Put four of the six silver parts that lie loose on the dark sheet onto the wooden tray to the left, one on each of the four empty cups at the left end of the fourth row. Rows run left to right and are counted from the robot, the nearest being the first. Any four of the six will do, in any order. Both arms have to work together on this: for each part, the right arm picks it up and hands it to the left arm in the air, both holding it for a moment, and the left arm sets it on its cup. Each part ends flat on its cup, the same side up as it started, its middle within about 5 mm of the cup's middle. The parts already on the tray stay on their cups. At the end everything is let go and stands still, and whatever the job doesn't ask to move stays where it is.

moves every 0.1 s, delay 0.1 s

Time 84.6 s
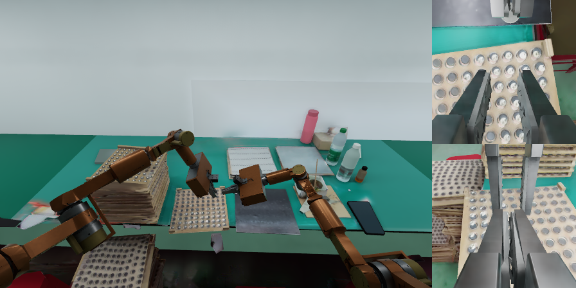C533 R504650395410542507507500600000e588631308 L497655395546588496492500400014e412600332 E500532

R497500500 L503499500
hold
hold
hold
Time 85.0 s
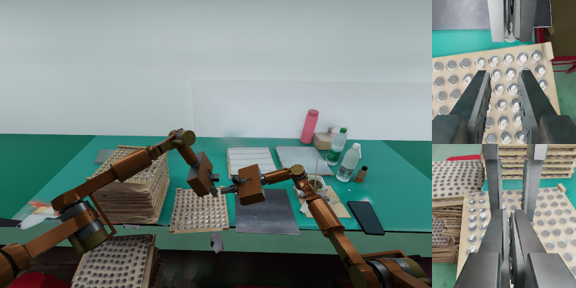C533 R503650395410542507507500600000e587630308 L498655396546589496492500400014e412599332 E500532

hold
R498500501 L500500500500500500494
R496500501 L500500500500500500494
R496500501
R496501501
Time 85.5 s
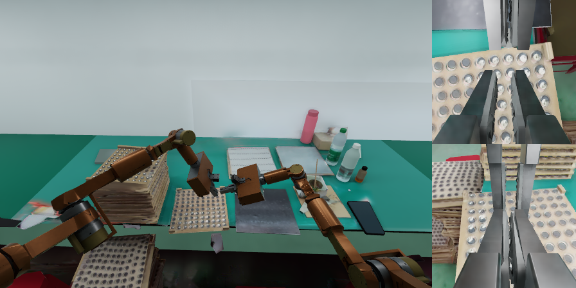C533 R502650395410542507507500600000e587630309 L498655396546589496492500400007e412599332 E500532

R496500501
R496500501
R496500501
R496500501
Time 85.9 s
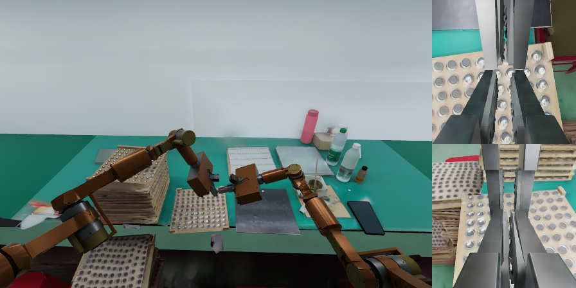C533 R500650396410542507507500600000e586629309 L498655396546589496492500400006e412599332 E500532

R497500501
R497501500
R497502500
R496502500
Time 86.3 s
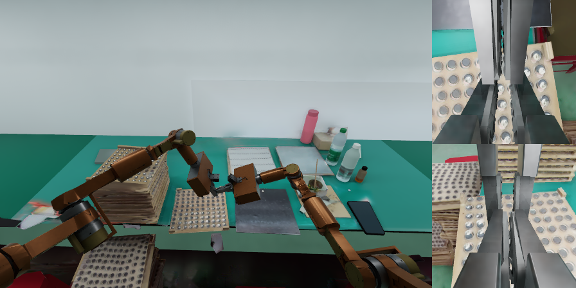C533 R498650396410542507508500600000e585629309 L497655396546589496492500400006e412599332 E500532

R498502500
R499501500
hold
hold
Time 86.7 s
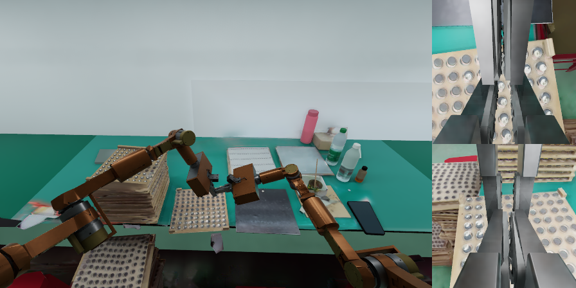C533 R498650396410542507508500600000e584629310 L497655396545589496492500400006e412599332 E500532

hold
L500500500500500500494
L501500500500500500494
L501500499
hold
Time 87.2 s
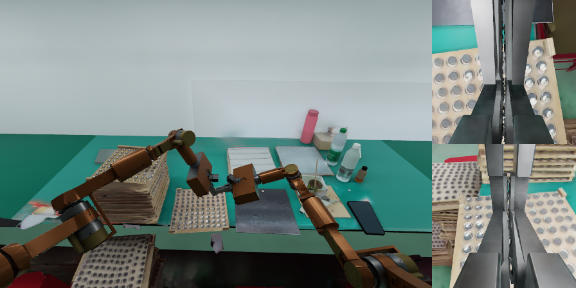C533 R498650396410542507508500600000e584629310 L497655396545589497493500400000e412599332 E500532

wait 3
R502500500
R503499500
R503498499
R504498500
